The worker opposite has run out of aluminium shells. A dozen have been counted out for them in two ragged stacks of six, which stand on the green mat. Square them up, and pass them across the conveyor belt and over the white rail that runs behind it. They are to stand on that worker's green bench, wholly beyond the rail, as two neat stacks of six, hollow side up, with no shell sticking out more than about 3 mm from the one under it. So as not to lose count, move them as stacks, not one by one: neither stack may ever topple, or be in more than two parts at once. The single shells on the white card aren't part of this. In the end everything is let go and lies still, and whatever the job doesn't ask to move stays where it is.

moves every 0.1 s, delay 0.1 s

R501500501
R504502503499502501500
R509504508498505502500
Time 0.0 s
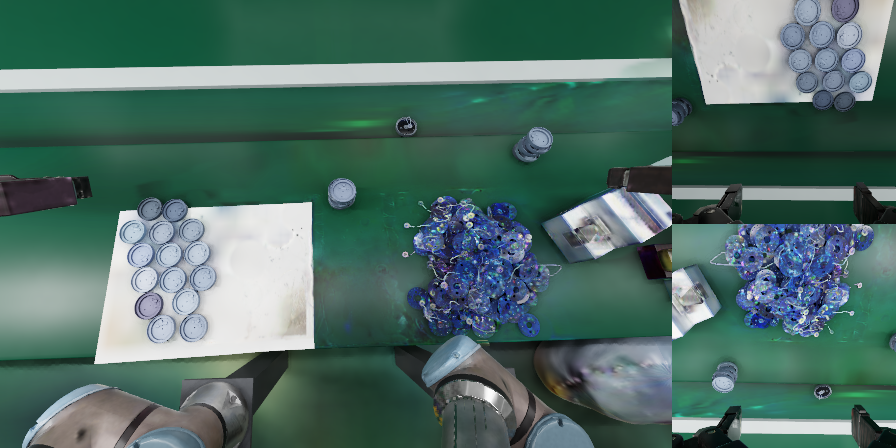C573 R594583292497588547400498496087 L415579289502587550400502501087

R516507513496509502500
R523510519494513503500
R529513525493517504500
R534518532492521504500
R539523538491524504500
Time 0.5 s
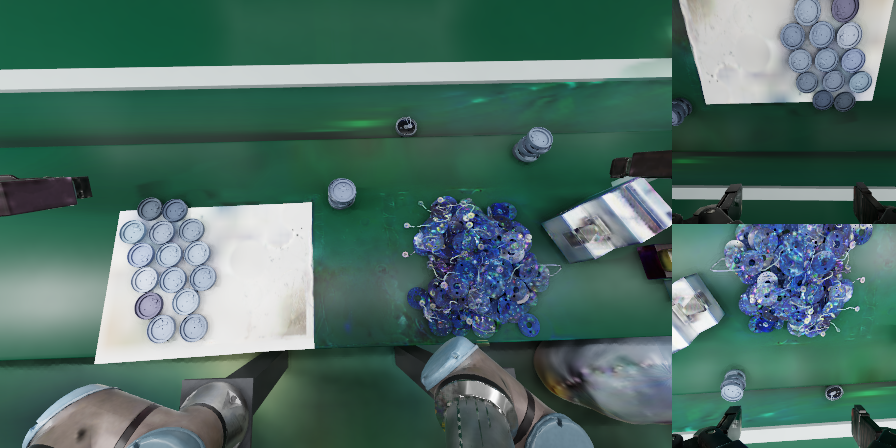C573 R599586296499590544400496506087 L415579289502587550400502501087

R542528544491527504500
R544534549490530504500
R545539554490532503500
R545545558491534502500
R544551562491536501500
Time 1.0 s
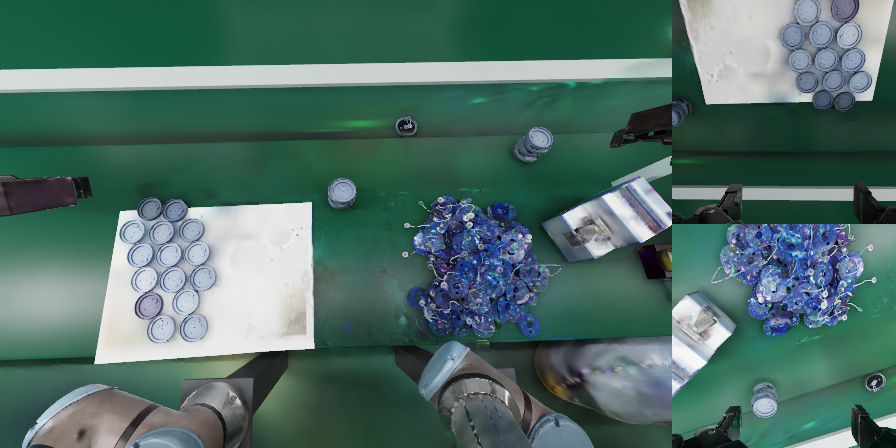C573 R612595309506594534407493535087 L415579289502587550400502501087

R542557565492537499500
R539562567494538498500
R536567568495538497500
R531571568497538495500
R526574566498538494500
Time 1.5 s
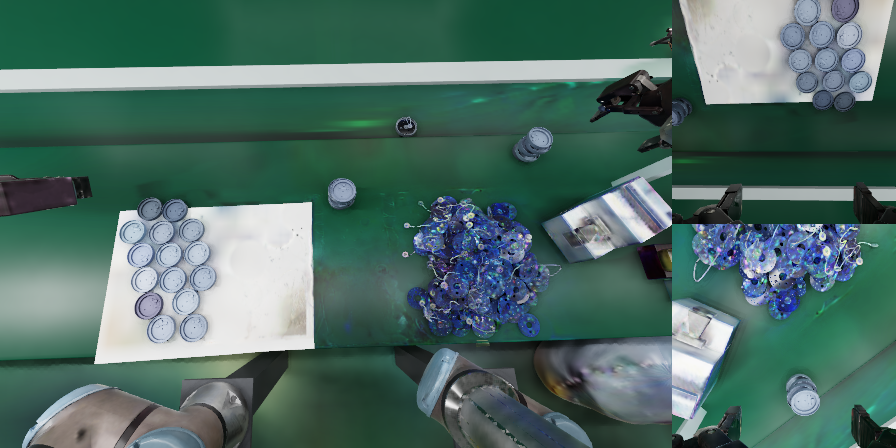C573 R625612328517596521427497568087 L415579289502587550400502501087

R521576564499537493500
R516577560500535493500
R512576556502533492500
R508574551503531492500
R505570546504528492500
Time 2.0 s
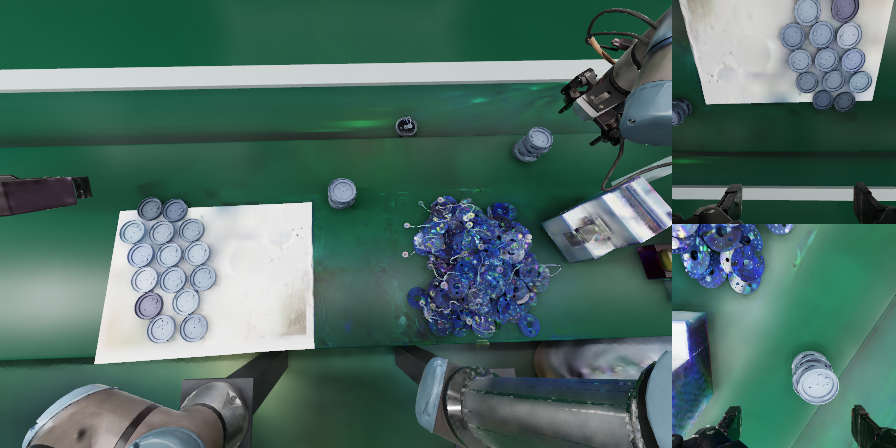C573 R632635346529595511457502590087 L415579289502587550400502501087

R502565540504525492500
R500558534504522493500
R499550528504519494500
R498540522503515495500
R499529516503511496500
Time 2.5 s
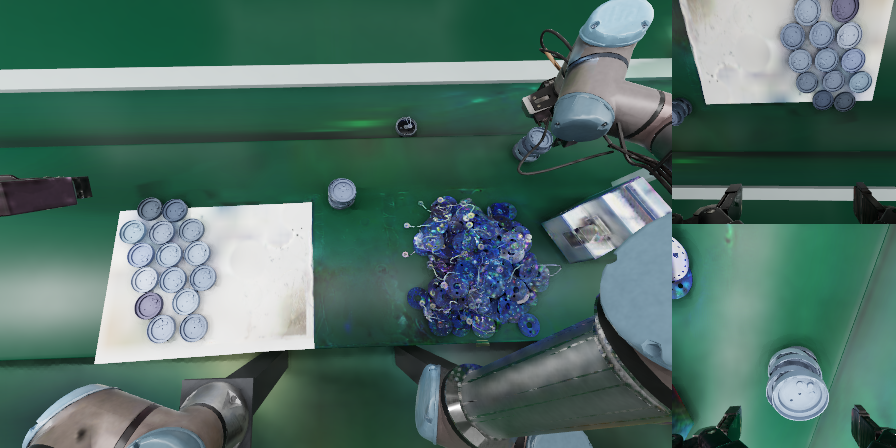C573 R633655358539592506483501599087 L415579289502587550400502501087

R499519510502506497500
R499511506501503498500
R500506503
R500503502
hold
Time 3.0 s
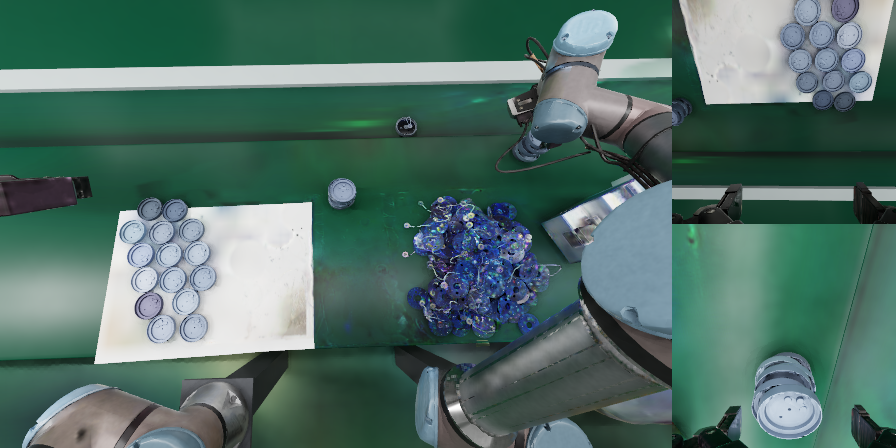C573 R633659361542591505488500599087 L415579289502587550400502501087

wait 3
L501500501
L503502504499498499500
L507504509498496498500
L513507515496493497500
L518509522495491496500
L525513527493488495500
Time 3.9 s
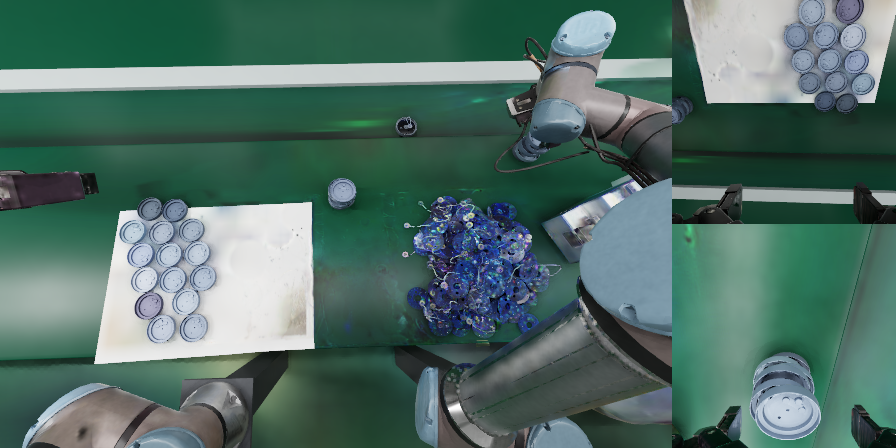C573 R633660361542591505488500599087 L417580291502587549400503498087

L531517533492485494500
L537521537491482494500
L543525541490479494500
L550530544490477494500
L556535546489475495500
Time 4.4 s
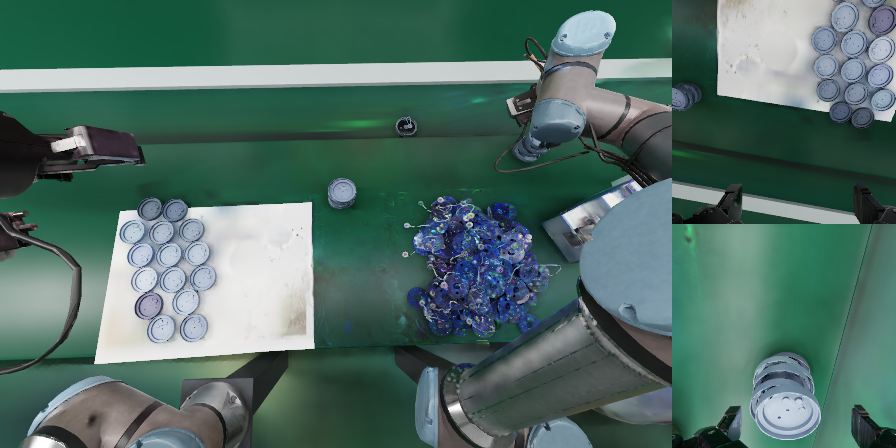C573 R633660361542591505488500599087 L426586301500591541402508481087

L562540546489473496500
L567544546489471497500
L571549544490470498500
L575554542491469500500
L579558538492468501500
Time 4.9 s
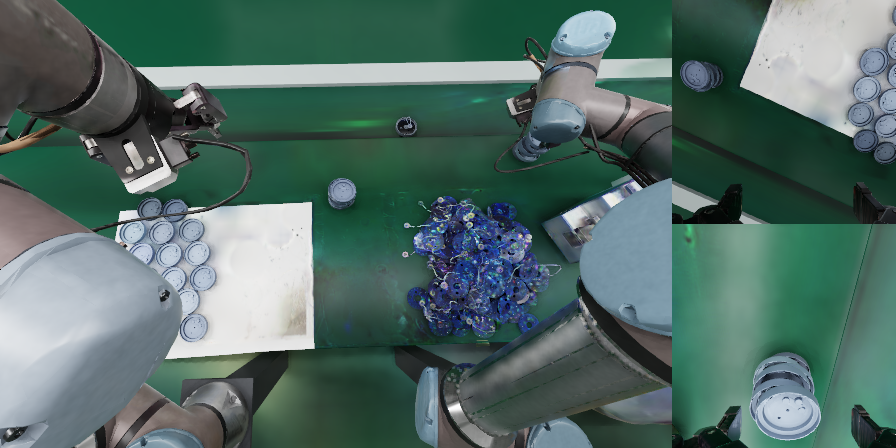C573 R633660361542591505488500599087 L445598314493595529412508454087

L581562534493468503500
L583565530494468504500
L583568525496468505500
L583571520497469506500
L581572515499469507500
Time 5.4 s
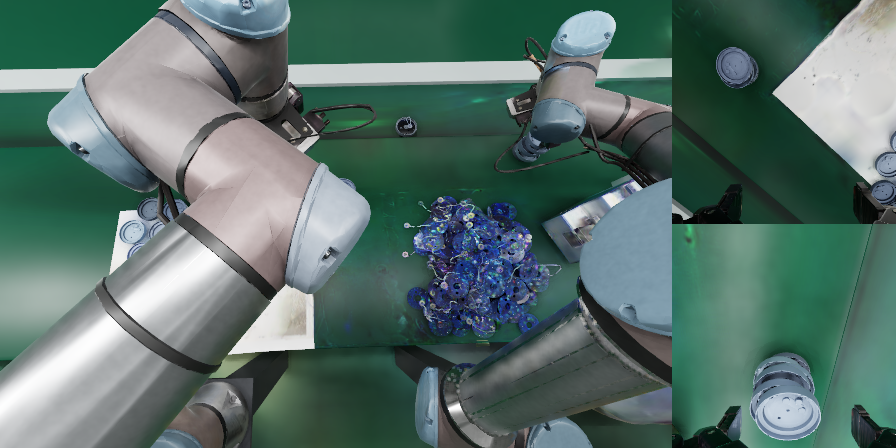C573 R633660361542591505488500599087 L469616324483597518432501427087

L578572510500471508500
L574571505501472509500
L569569501502474509500
L564567498503476509500
L558563496504479509500
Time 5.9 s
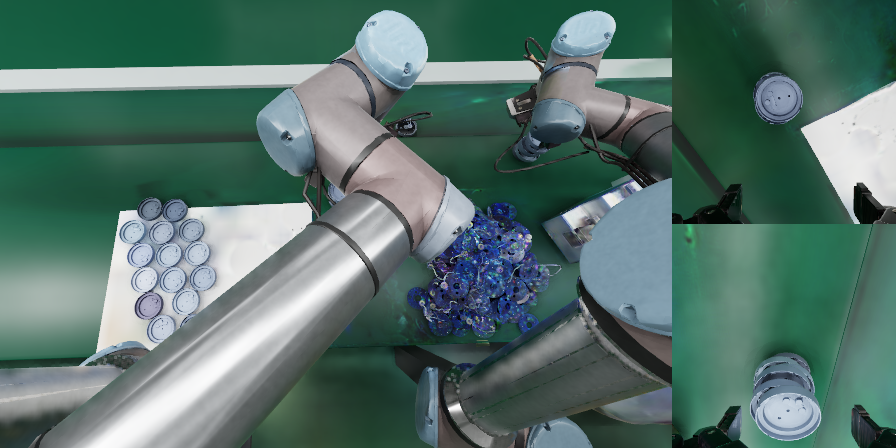C573 R633660361542591505488500599087 L492638326471595511457497410087

L551558494505481508500
L544551493505484507500
L536543493505486506500
L528535494504489505500
L520525495503492504500
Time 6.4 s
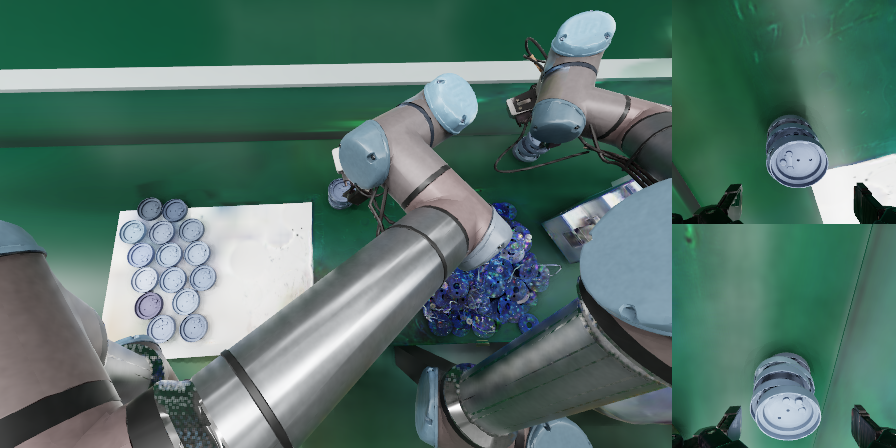C573 R633660361542591505488500599087 L507654324461592509475498403087

L513516497502495503500
L508509498501497501500
L504505499
L503503500
L502502500
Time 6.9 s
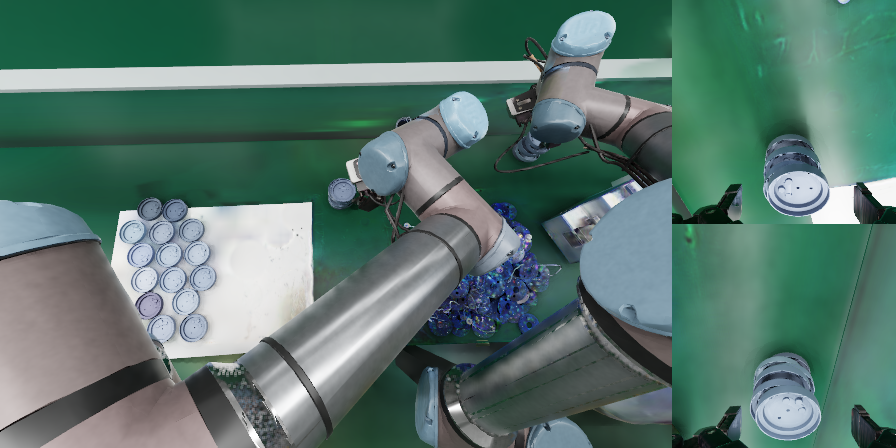C573 R633660361542591505488500599087 L511659323459591508480500402087

hold
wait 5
R501501497500503499500 L498504501500499502500
R502502494500505498500 L496509503500498503500
R503508492501507497500 L494514503500497504500
R503513491500507496500 L492518504501496505500
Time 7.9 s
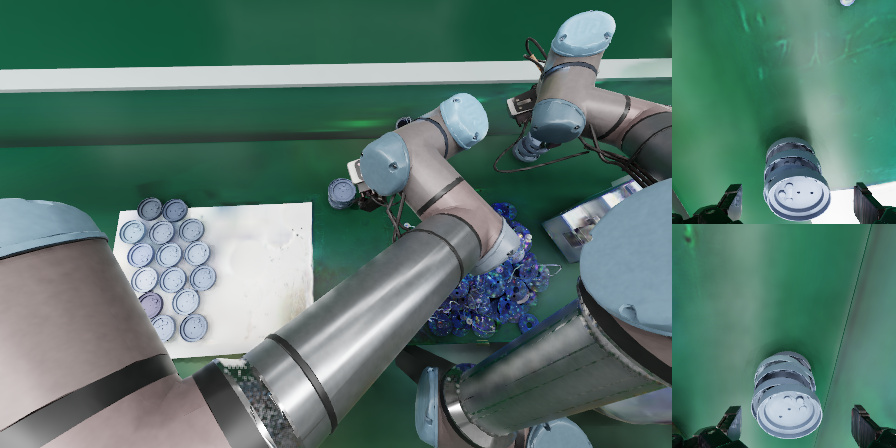C573 R633660360543590504491500600087 L511661323458590508481500402087

R502513493500506496500 L493515504501497504500
R503517495500506496500 L492516503501497504500
R503519497500505497500 L492516503501497504500
R503521498500505497500 L492517502500497503500
R502517499500504498500 L493514502500498503500
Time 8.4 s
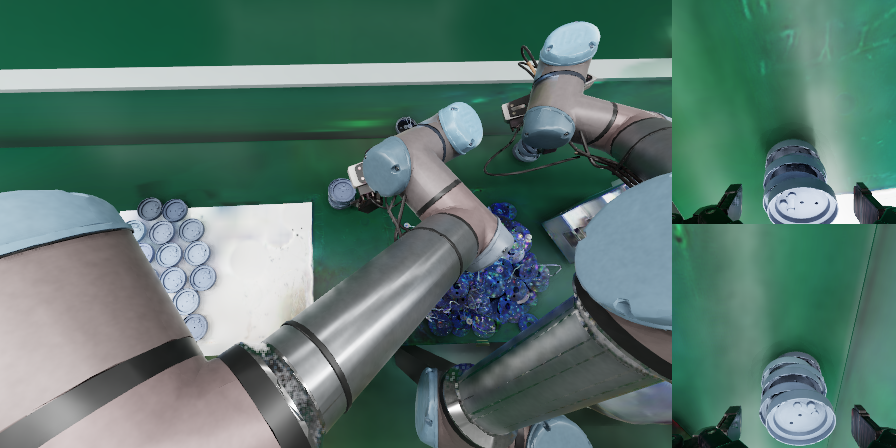C573 R634663359547588502497500600087 L509665324454589507484500401087

R502517500500504498500 L493513502500498503500
R502516500500504498500 L493513501500498503500
R502516500500504497500 L493513501500498503500
R502516500500504497500 L493512501500498503500
R501513500500503498500 L494510501
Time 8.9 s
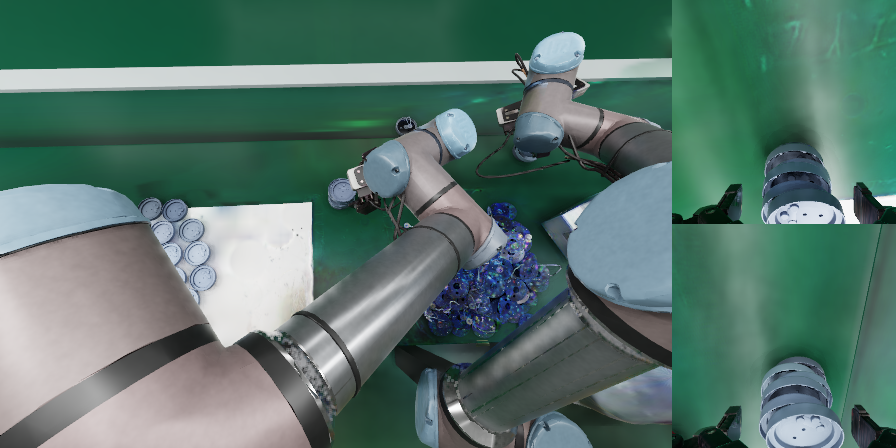C573 R635667358549587500501500600087 L508669324452587507486500401087

R501512500499503497500 L494509501500498504500
R501511500499503496500 L494509500501498505500
R501510501499503494500 L494509500501498506500
R501509501500502494500 L495508501501498506500
R501509501500502495500 L496507500501499505500
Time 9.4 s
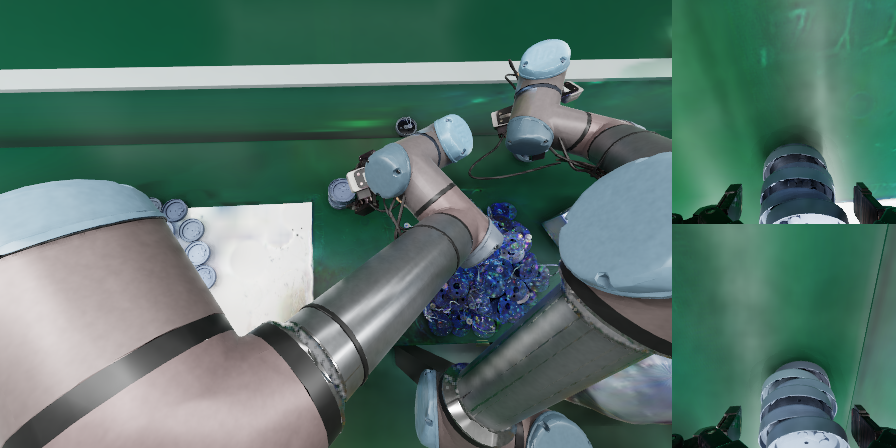C573 R636671358553585497505500600087 L506672325447585506489500401087

R501509501500501497500 L496507500500500503500
R501508500 L497505500
R500507500 L498504500
R500505499 L498502500
R499504499 L498502500
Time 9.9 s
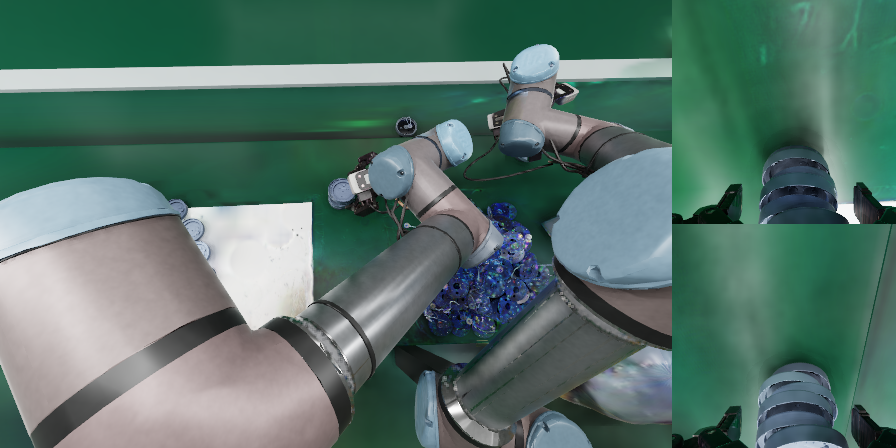C573 R636672359555583497505500600087 L506674325446584506489500401087

R499503499 L498501500
R499502500500500500472 L498501500500500500472
R500501500500500500472 L499500500500500500472
R500500500500500500472 L499500500500499500472
hold
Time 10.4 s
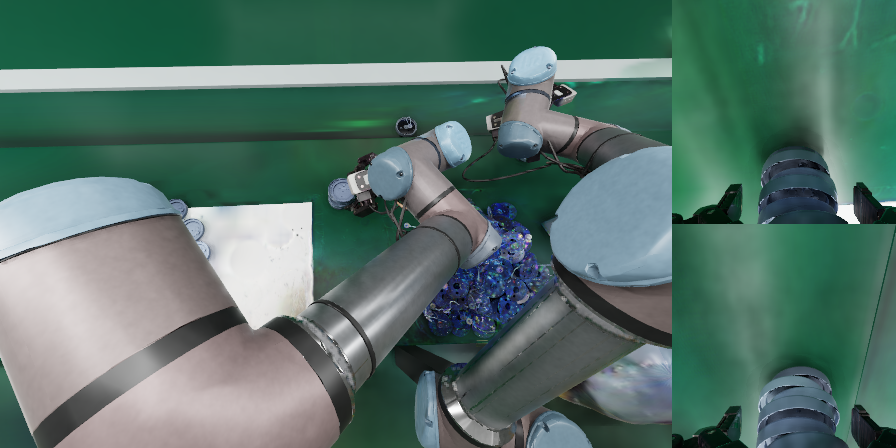C573 R636673358555583497505500600084 L505674325445583506488500401080

R500497500500500500480 L500496500500499500487
R500494500500500500495 L500494500
R500489500 L501489500
R500485500 L502486501
R500485501 L502486501
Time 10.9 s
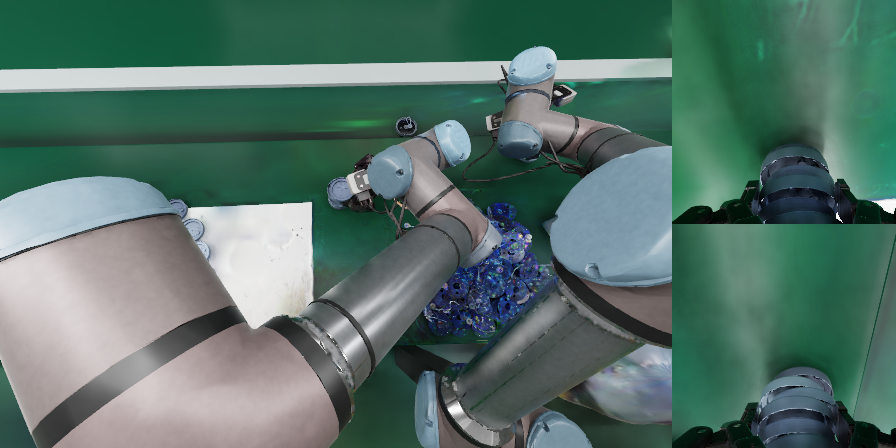C573 R636673358555584496505501600062 L505674325445583505489499401063

R501487501 L502489501
R501491501 L502493501
R501494501 L502495500
R501495501 L502496500
R501496501 L501497500
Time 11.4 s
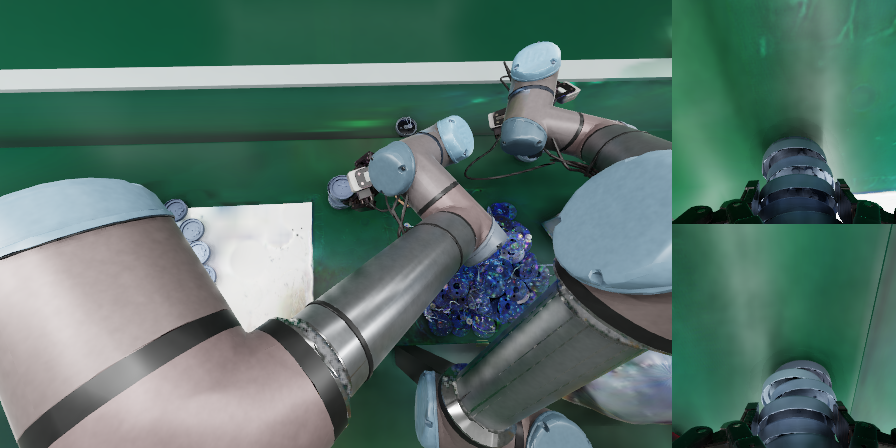C573 R636670358555584496505501600062 L505671325445583505489499401063

R501496501 L501498500
R500497501
R500498501
hold
hold
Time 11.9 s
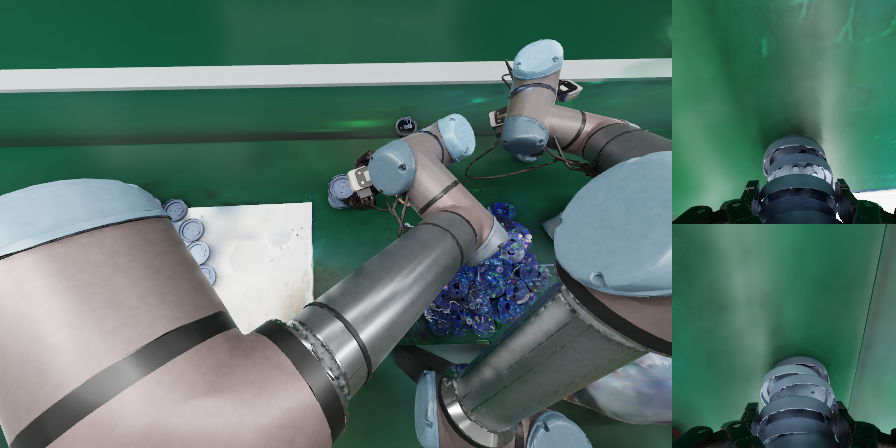C573 R636669358555583497505500600062 L505670325445583506489500401063

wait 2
R494501499500496500500 L496501505500497500500
R489501499500492500500 L493501509500493500500
R484501498500488500500 L489501514500489500500
R480501497500486500500 L485502517500486501500
R483501498500488500500 L487502515500487501500
R482501498500487500500 L486502515500487501500
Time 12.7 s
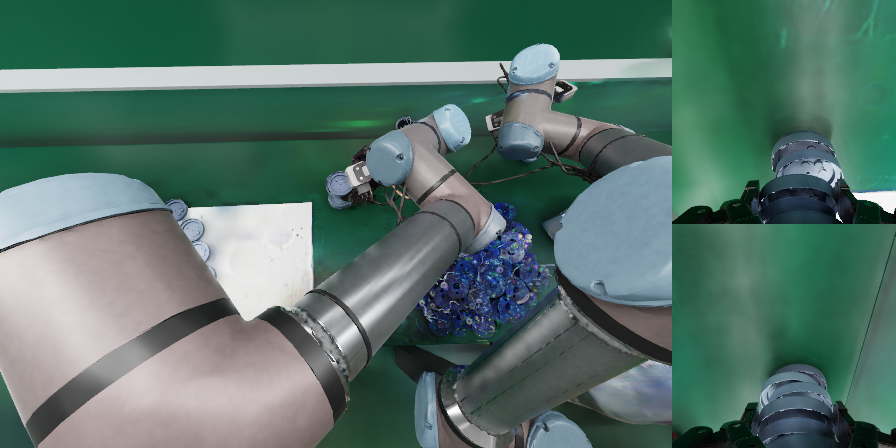C573 R632669358555584502496500600062 L503670328445584501498500400063

R481501498500487500500 L486502515500486500500
R480501497500486500500 L485502517500485500500
R479501497500485500500 L484502518500485500500
R482501497500487500500 L486502515500487500500
R482501497500486500500 L486502515499487500500
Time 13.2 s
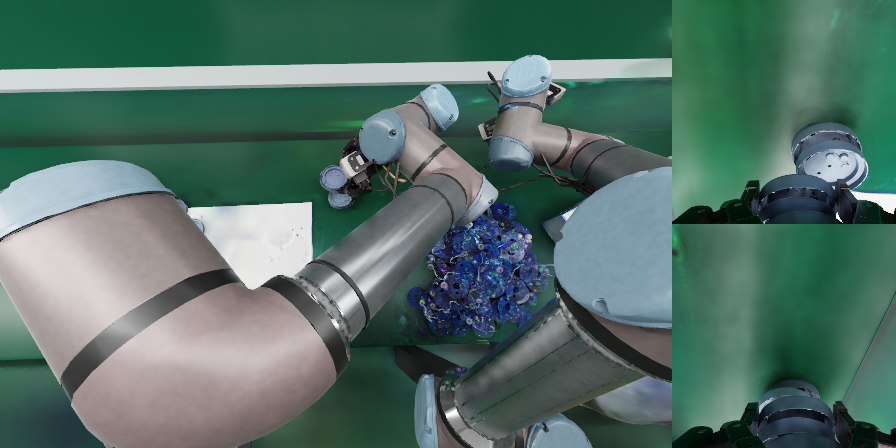C573 R627669358554584509484500599062 L500670332445584494511500401063

R481501497500486500500 L485502516499486500500
R480502497500485500500 L484503517499485501500
R479502497500485500500 L484503518500485501500
R482502498500487500500 L486503515500487501500
R481503498500487500500 L486504515500487500500
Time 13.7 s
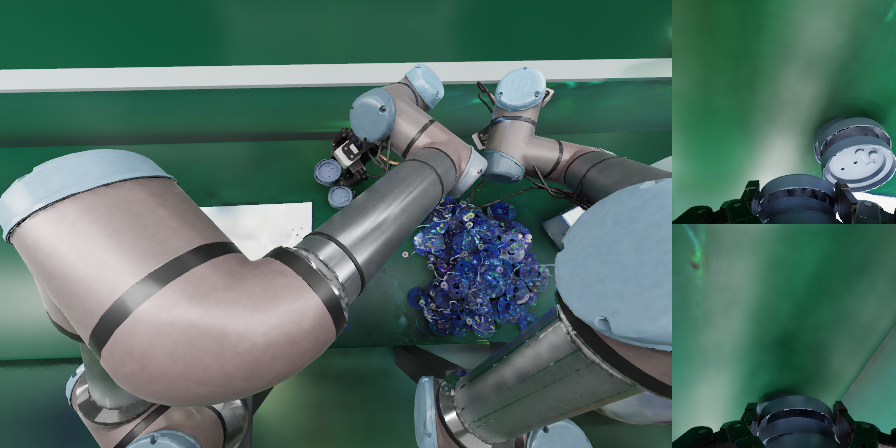C573 R621670357552584518468500595062 L495671338447583485527500404063

R481504498500486500500 L486505515500486500500
R480505498500485500500 L485506516499485500500
R479506497500484500500 L484507517499484500500
R483505497500487500500 L486506514499487500500
R484507497500487500500 L487508514500487500500
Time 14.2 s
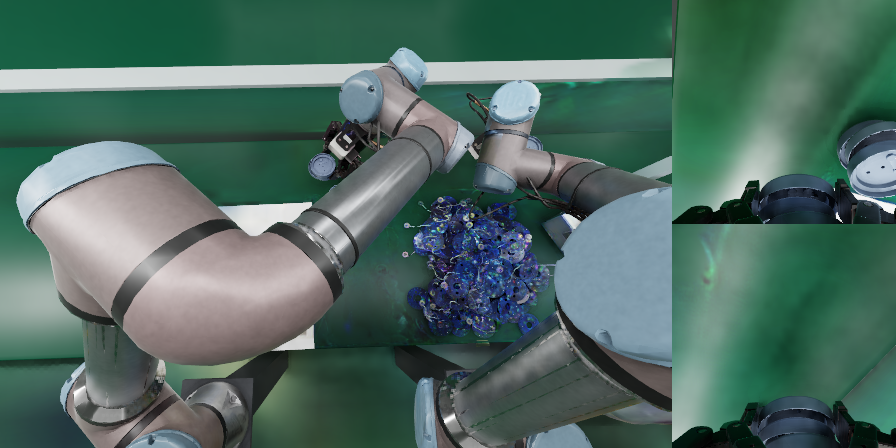C573 R616671357549584524456500590062 L492672342449584479539500408063

R484509498500487499500 L487510514500486500500
R483511498500485499500 L486512514500485501500
R483512498500484500500 L486514515500484501500
R486511498500487500500 L488512512499487501500
R486514497500487500500 L488513511499487500500
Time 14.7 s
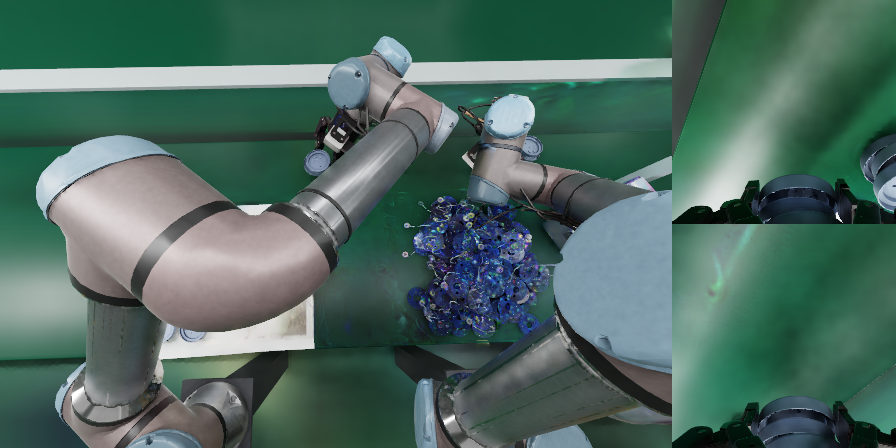C573 R611673357545583532442500581062 L488675347453584471553500415063

R487515497500487500500 L489513511499487500500
R487516497499487500500 L489514511500487500500
R488516497499487500500 L489514511500487500500
R489515497499488500500 L490514510500487500500
R491513497500490500500 L492512508500490500500
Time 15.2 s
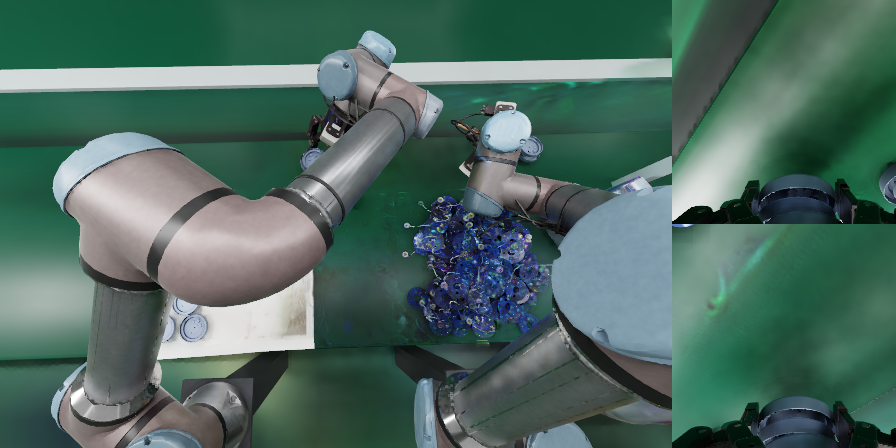C573 R607676356541583537432500574062 L486678350457584466563500422063

R492512498500489500500 L492511507499488500500
R494512498500488500500 L493511506499487500500
R494512498500486500500 L493511505499486500500
R495511498499486500500 L494510505500486501500
R496510498499488500500 L494509504500487501500
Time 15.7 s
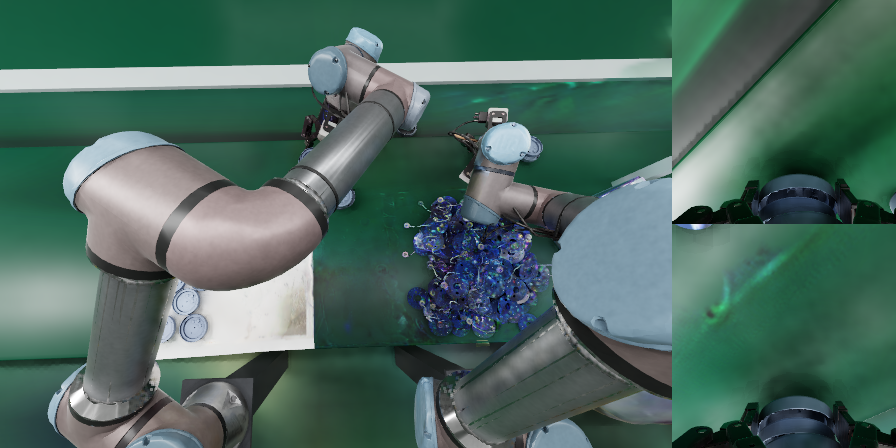C573 R605679356536583542424500565062 L484681352462584460572500431063

R497510498499491500500 L496509503500491501500
R498510498500494500500 L497509502500494500500
R499509498500497500500 L497507501499497500500
R499507498 L498506500
R500505498 L498504500
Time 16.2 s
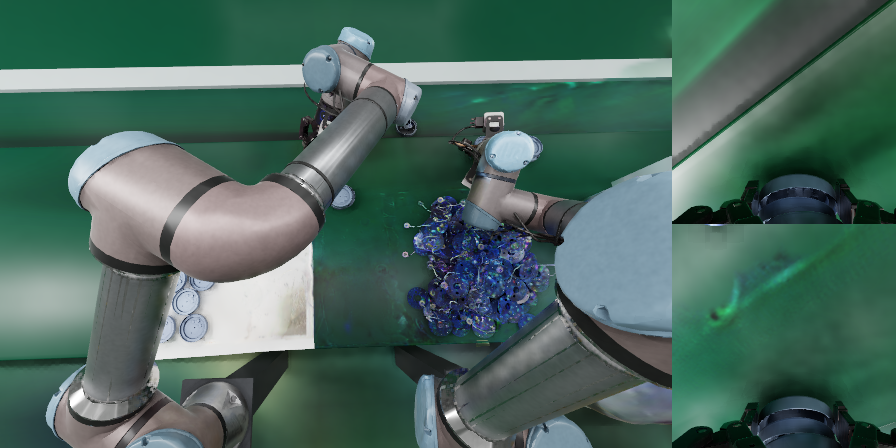C573 R604681356532583545418500558062 L483683353465584457578500437063

R500504498499500500525 L498503500500499500525
R500503499499500500525 L498502500500500500525
R500504500494500504525 L498503499505500496525
R501504501489500507525 L497503498510500493525
R501503502486500509519 L497502497513500490512
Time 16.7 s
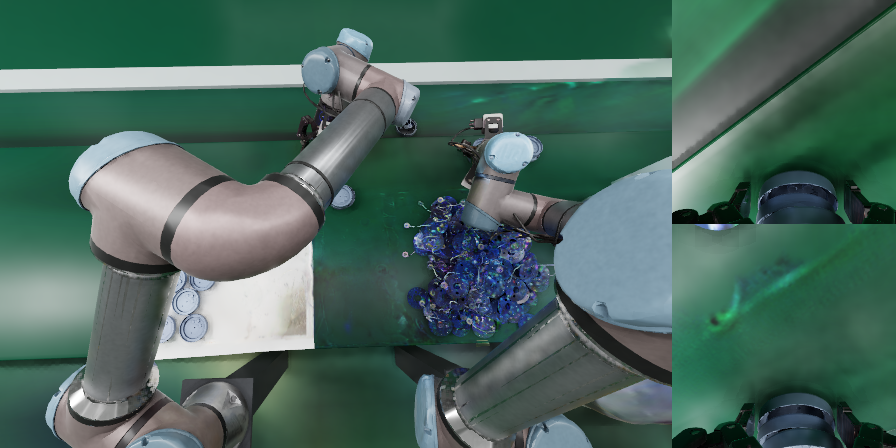C573 R604683356531584544418500558076 L483684353466584458578500438081

R502500503485500510500 L497501497515500489500
R502499503484500511500 L497501497515500488500
R502498503485500510500 L498501497515500489500
R502498503486500510500 L498500498514500489500
R502497503487500509500 L498500498513500490500
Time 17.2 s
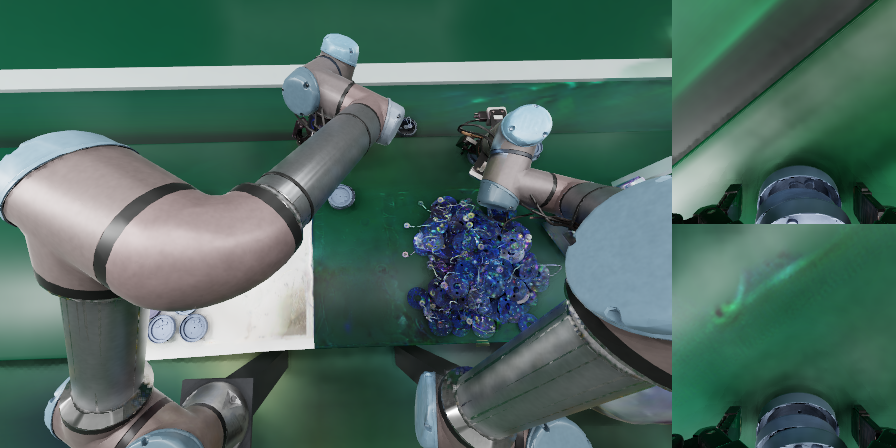C573 R604684356521593530418500558087 L482685352477593470578500438087

R502497503487500509500 L498500498513500490500
R502497503487500509500 L498500498513500490500
R501498503487500509500 L498500498513500490500
R501499502489500507500 L498499498511500492500
R501500502489500507500 L498499498511500492500
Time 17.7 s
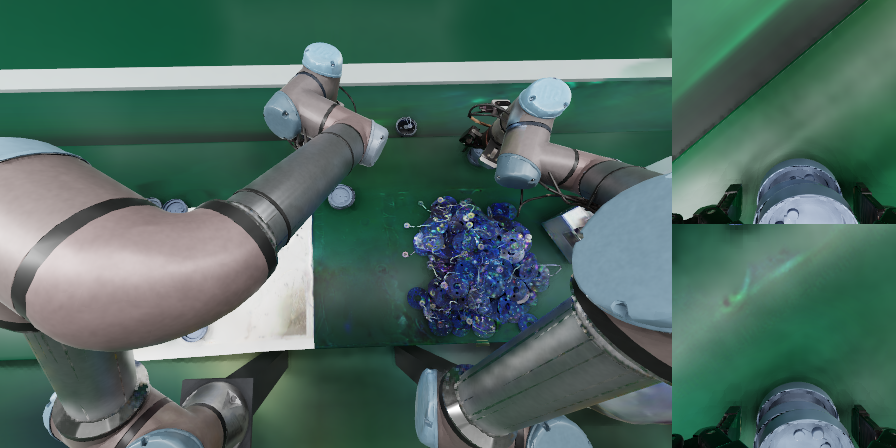C573 R605684357512598517418500557087 L482686352487598483578500438087

R501500502489500508500 L498499498511500492500
R501500503488500508500 L498500498512500491500
R501500503487500509500 L498500498512500491500
R501500502489500507500 L499500498510500492500
R501500502492500505500 L499499498508500494500
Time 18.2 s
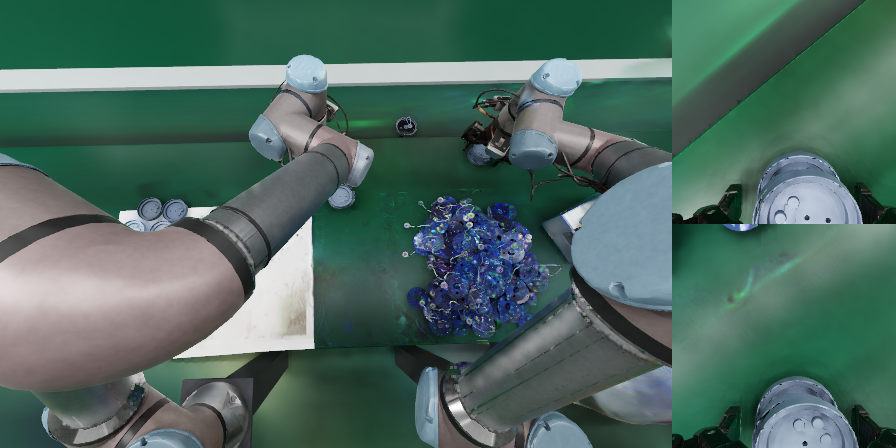C573 R605684357504600505418500557087 L481686351496600495579500438087

R501500501496500503500 L499499499505500496500
L499499499503500498500
hold
hold
hold
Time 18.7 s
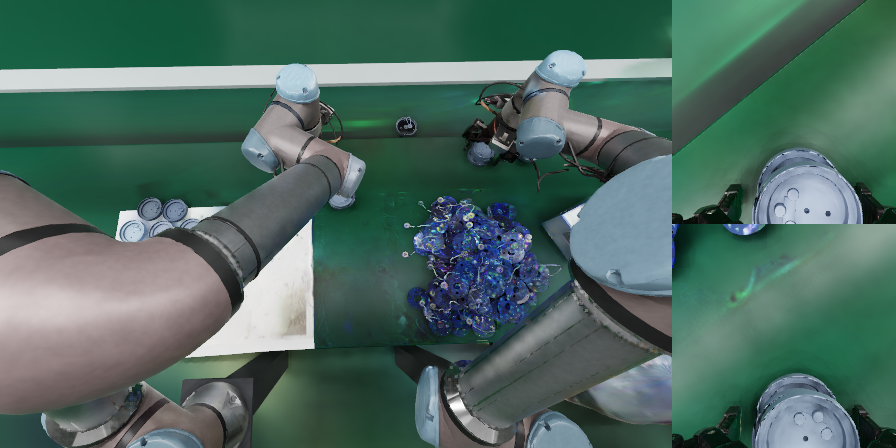C573 R605685358500600500418500557087 L481686351500600500579500438087

hold
hold
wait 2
R500499500500524500500 L500500500500524500500
R500499500500548500500 L500500500500548500500
R500499500500570500500 L501500501500570500500
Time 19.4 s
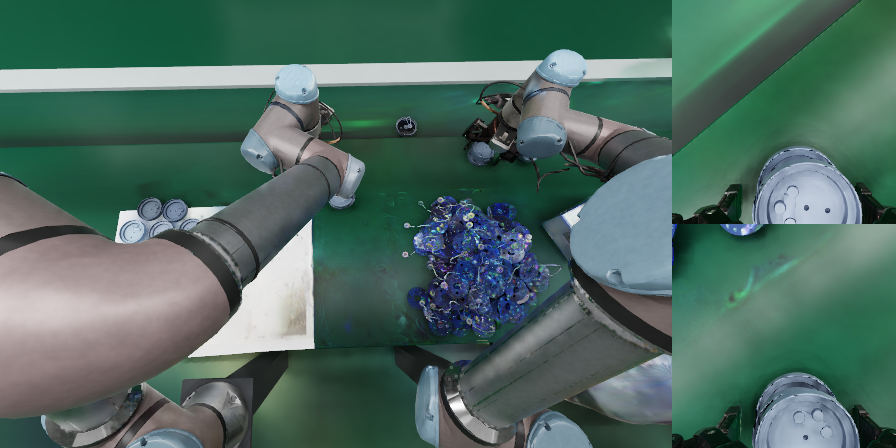C573 R605684358500600500421500562087 L481686351500600500575500434087

R500499500500585500500 L501500501500585500500
R500499500500593500500 L501499501500593500500
R500500500500597500500 L501500501500597500500
R500500500500580500500 L501500500500587500500
R500500500500563500500 L501501500500576500500
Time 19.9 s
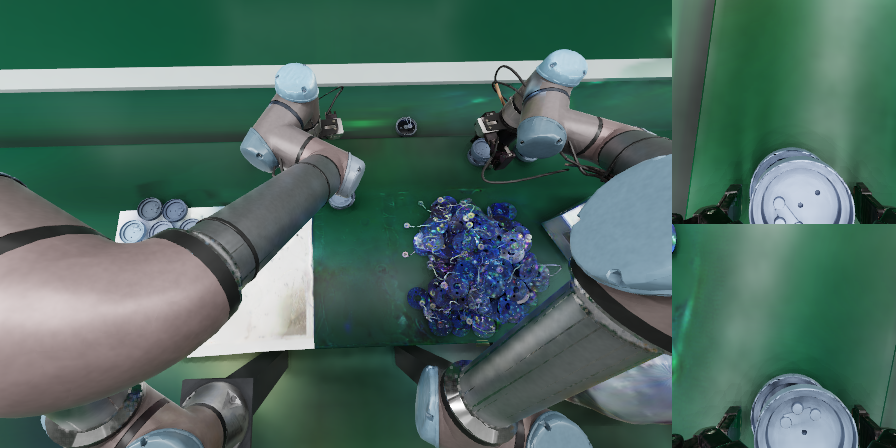C573 R606684358500600500488500599087 L481685351500600500506500400087

R500498500500543500500 L501499500500556500500
R500497500500525500500 L501497500500536500500
R500495500500513500464 L501496500500520500464
R500494500500506500464 L501494500500510500464
R500493500500503500464 L501494501500505500464
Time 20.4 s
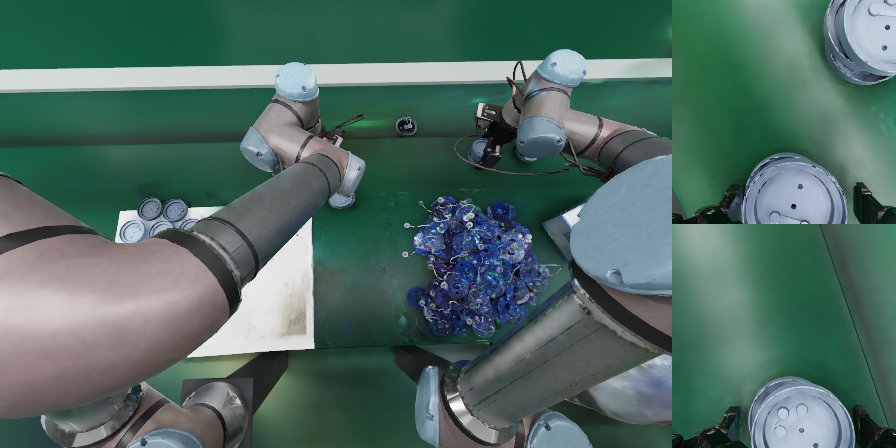C573 R605684358500600500532500595087 L481685351500600500453500412087

R500494500 L501496501
R500495500500501500472 L501497501500501500479
R500497500500500500485 L501498501500500500488
R500497500500500500486 L501499501500500500488
R500497500500500500486 L501499501500500500488
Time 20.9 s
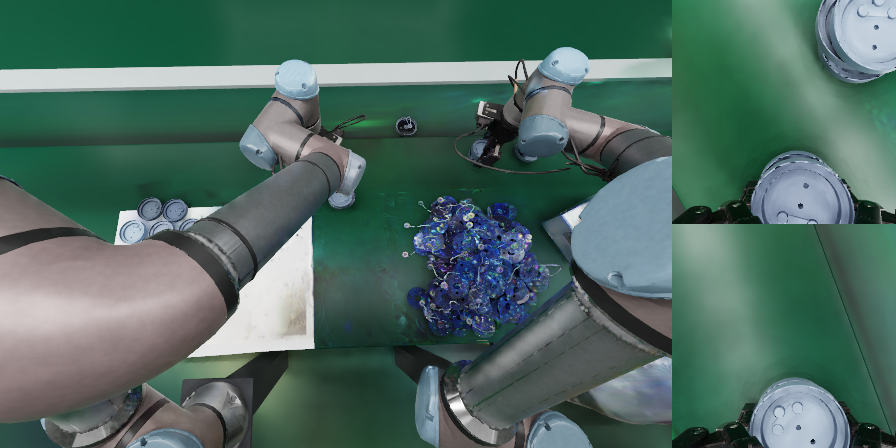C573 R605683358500600499534501594066 L481684351500600500450500413063

R500498500
R500498500
hold
hold
hold
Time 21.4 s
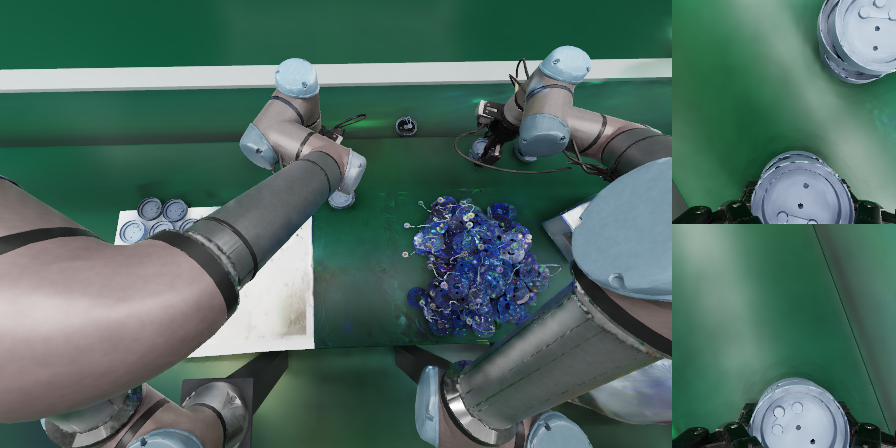C573 R605682358500600499534501594066 L481684351500600500450500413063

hold
R500501500500500500522
R500501500500500500522
R500501500500476500522
R500501500500452500522
R500501500500430500520
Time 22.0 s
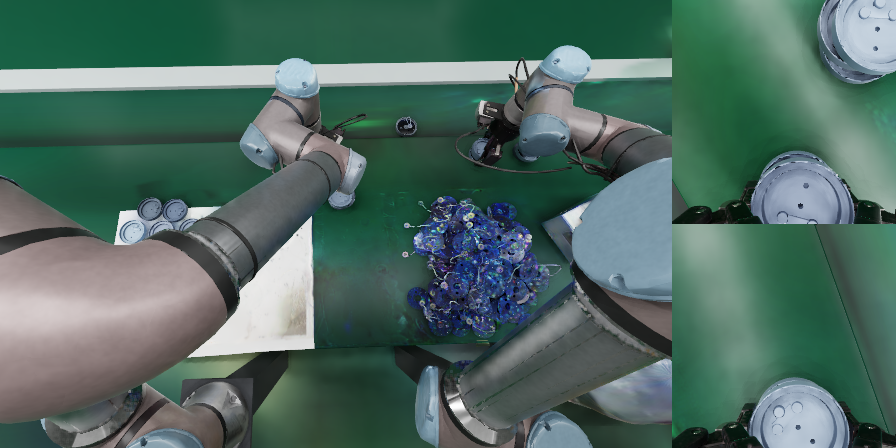C573 R605682358500600499529501596075 L481684351500600500450500413063

R500501500500415500505
R500501500500408500500
R500501500500403500500
R500502500500423500500
R500503500500444500500
